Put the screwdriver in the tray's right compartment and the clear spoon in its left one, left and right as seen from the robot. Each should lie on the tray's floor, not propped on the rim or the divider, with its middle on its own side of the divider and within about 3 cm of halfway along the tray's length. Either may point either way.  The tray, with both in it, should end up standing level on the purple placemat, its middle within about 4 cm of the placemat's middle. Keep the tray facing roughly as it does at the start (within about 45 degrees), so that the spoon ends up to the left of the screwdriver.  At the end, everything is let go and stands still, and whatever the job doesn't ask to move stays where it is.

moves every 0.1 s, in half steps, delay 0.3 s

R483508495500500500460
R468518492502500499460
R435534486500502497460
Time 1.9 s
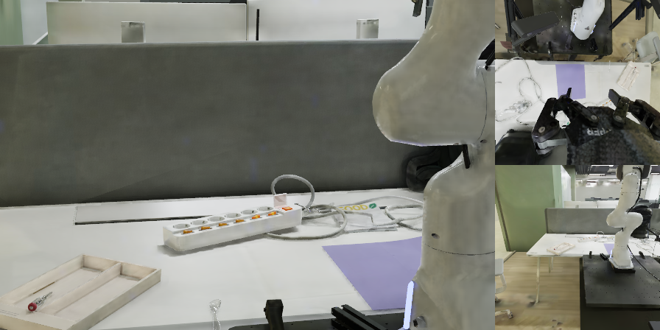C514 R587527608482593469403477490088e577462514

R408546479502504496460
R374560469505506496463
R351570459506506495474
R342576451507506496484
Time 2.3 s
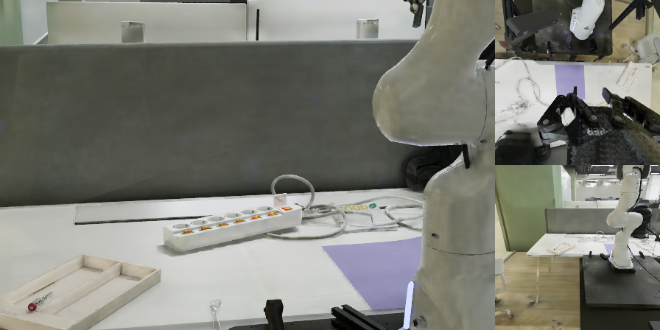C514 R583530608483593468403478489059e576462513

R338580446507508496494
R342580445507508496500
R345580446507508496500
R346580450507510496500
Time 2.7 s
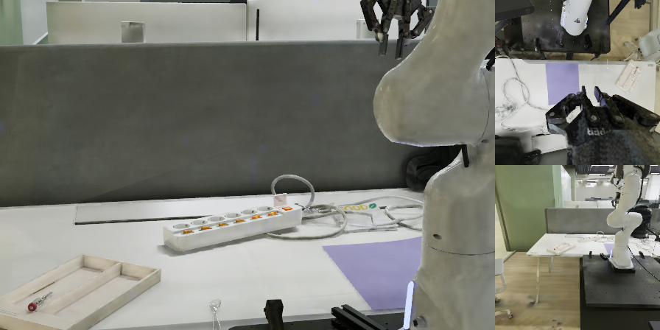C514 R562541605486594469402481489027e574461508

R347578452505510496500
R348578453505510496500
R348578456505508496500
R346582460505508496500
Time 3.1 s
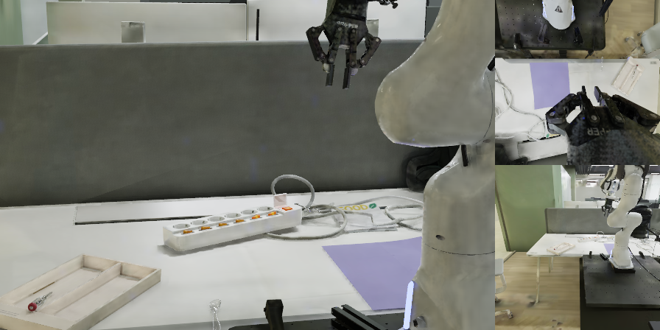C514 R534555597488595471402485491027e572461505

R345584461502508496500
R344586464502508496500
R343586465502510496500
R341586467502510496500
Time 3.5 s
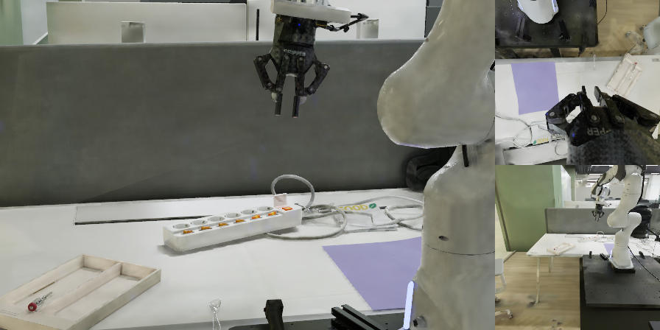C514 R514565591490596474401487492027e569461506

R340584468499508496500
R337580470499508496500
R333580476499508496500
R333582479501508494500
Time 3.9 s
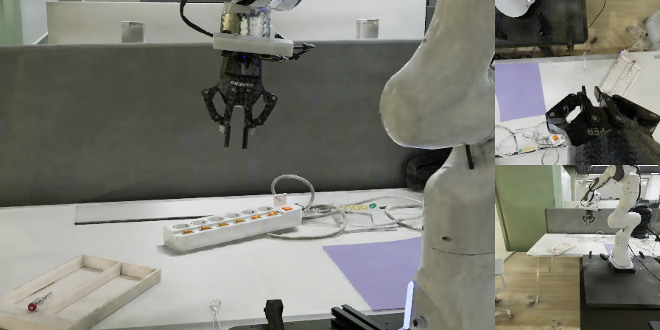C514 R492579585492597476401491494027e562463514

R334586480501506494500
R333588479502506493500
R331588480502506493500
R330590481502506493500
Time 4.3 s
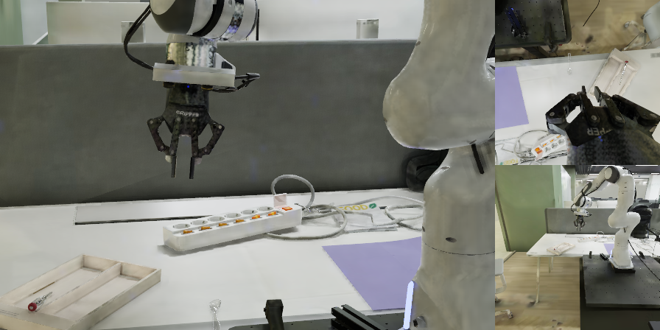C514 R468591579493597477400492496027e551467525

R330592481502506493500
R334598483502506493500
R339604486502508493500
R361602494502508493500
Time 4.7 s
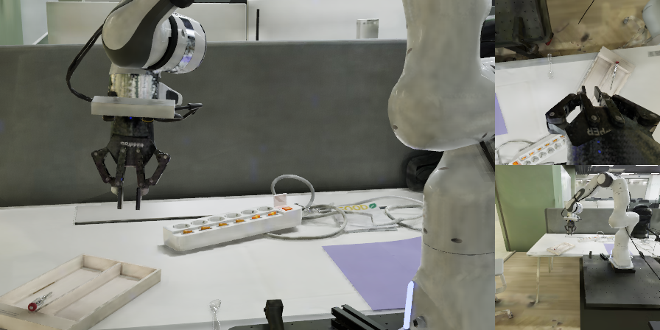C514 R445603573496597478400495498027e537477536

R381598499504506492500
R413582507505506493500
R434564510505504493500
R459536513503504495500
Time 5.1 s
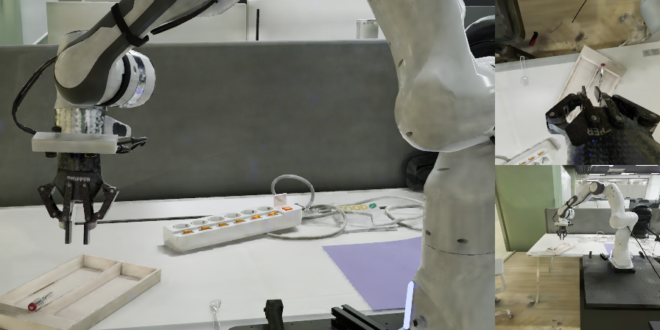C514 R424617567497597477400497500027e522492542

R476514515503502495500
R489502514503502495500
R497496513503502495500
R499496508503502495500
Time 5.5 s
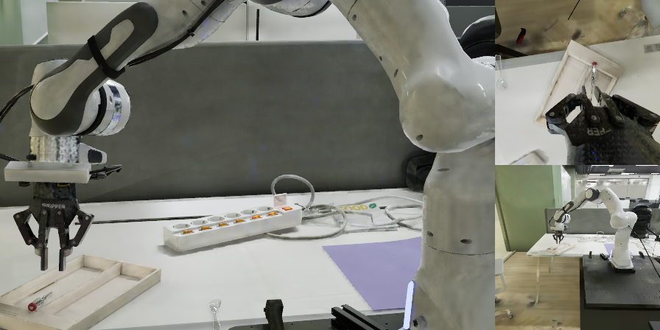C514 R415627566497597478400498501027e514503544

R501496507503502495500
R499498506503500495500
hold
hold
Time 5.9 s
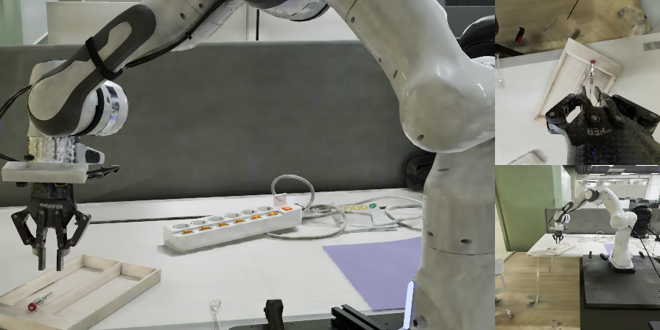C514 R414627568498598478400498502027e513504544

hold
hold
hold
hold
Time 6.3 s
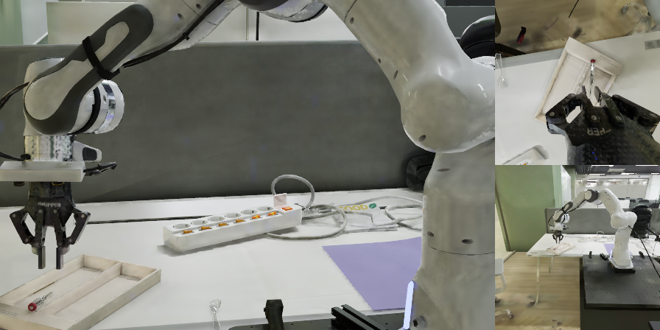C514 R414627568500598480400500502027e512505544

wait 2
R491508495497498500500
R480518491496494501500
R475546485496494501500
R471570480497494503500
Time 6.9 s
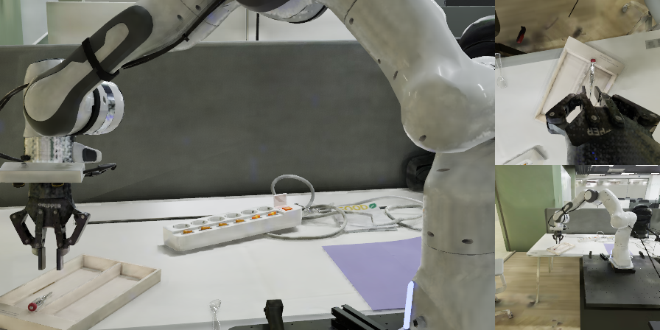C514 R414627568500598480400500502027e512506544

R478574479
R481566487
R483546495
R486530501
